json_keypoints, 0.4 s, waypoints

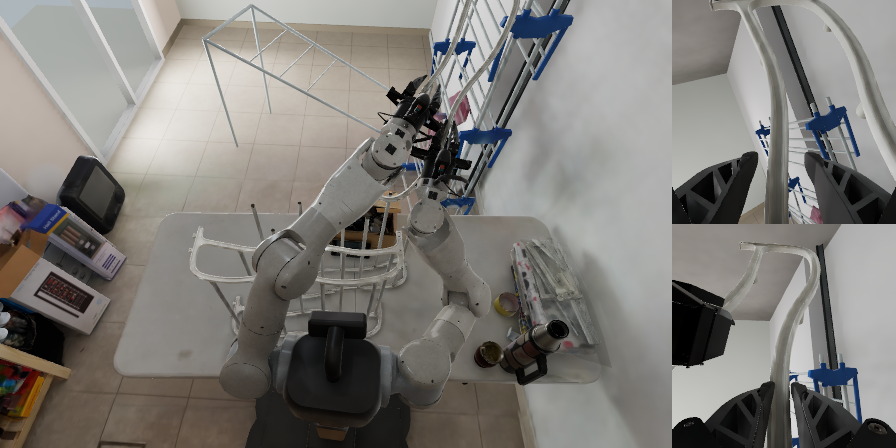R 531 -250 768, 89 -23 41, -23 -97 -5, 15. L 594 -194 842, 86 -48 17, -40 -84 -37, 35. Camera -193 -2 1379, 56 2 -83, 6 -100 1
{"right": {"points": [425.2, -223.0, 719.6, 535.3, -233.3, 769.2, 527.5, -267.2, 767.4]}, "left": {"points": [490.2, -136.3, 822.1, 582.6, -217.1, 831.9, 604.5, -171.1, 851.9]}}

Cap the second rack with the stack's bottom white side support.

{"right": {"points": [425.6, -223.5, 719.2, 534.1, -241.1, 768.4, 529.5, -260.5, 767.4]}, "left": {"points": [490.7, -135.4, 822.3, 590.0, -201.5, 838.6, 598.0, -184.7, 846.0]}}
